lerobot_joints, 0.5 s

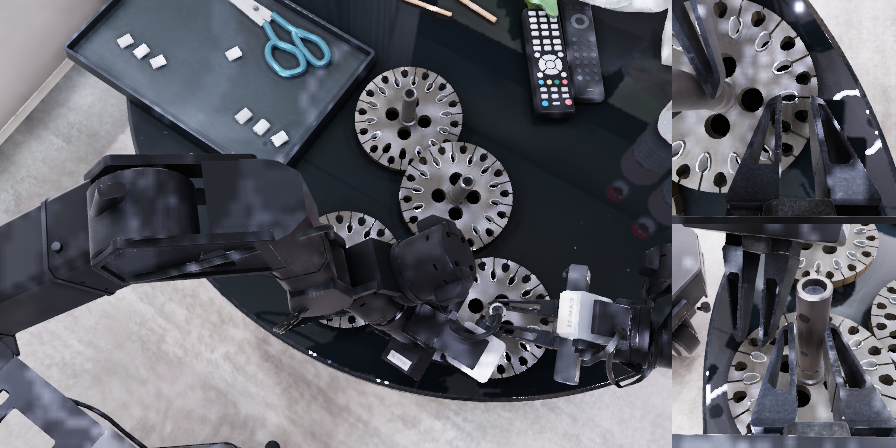R joints 13 159 -119 55 66 -116, 374 -72 81, -33 87 -37, 90 41 17, 17. L joints -44 144 -70 -28 -17 43, 330 -59 43, 20 -63 -75, -98 -5 -22, 17. Camera 142 -25 777, 29 21 -93, 58 -82 0
{"right_j1.pos": 13.0, "right_j2.pos": 159.0, "right_j3.pos": -118.6, "right_j4.pos": 55.2, "right_j5.pos": 66.1, "right_j6.pos": -115.8, "right_grip.pos": 17, "left_j1.pos": -44.1, "left_j2.pos": 144.0, "left_j3.pos": -70.1, "left_j4.pos": -28.0, "left_j5.pos": -16.7, "left_j6.pos": 42.9, "left_grip.pos": 17}

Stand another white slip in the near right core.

{"right_j1.pos": 13.0, "right_j2.pos": 159.0, "right_j3.pos": -118.6, "right_j4.pos": 55.2, "right_j5.pos": 66.1, "right_j6.pos": -115.8, "right_grip.pos": 7, "left_j1.pos": -40.5, "left_j2.pos": 130.2, "left_j3.pos": -59.2, "left_j4.pos": -25.6, "left_j5.pos": -16.3, "left_j6.pos": 26.3, "left_grip.pos": 18}
